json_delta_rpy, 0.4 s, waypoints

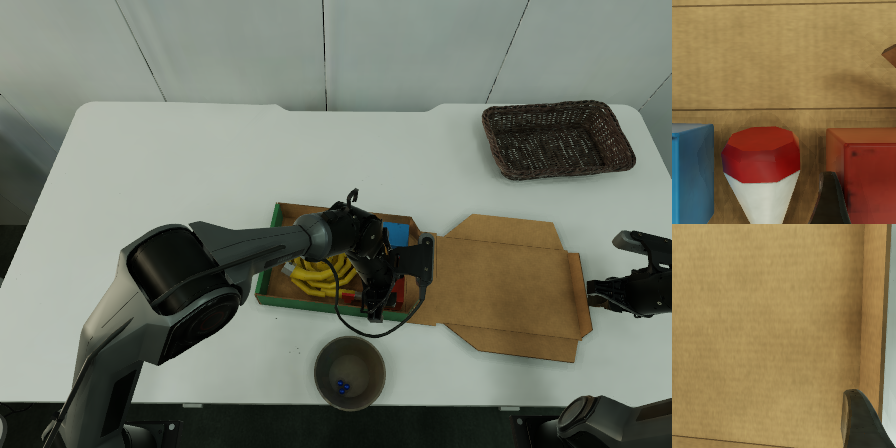R 218 -449 68, 21 16 -96, -14 -97 -19, 24. L 252 -83 50, -5 -32 -95, -99 14 0, 50. Camera -1 17 750, 49 -1 -87, -2 -100 0

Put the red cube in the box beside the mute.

{"left": {"position": {"x": -0.1, "y": 0.1, "z": -0.3}, "grip": 0.65}}
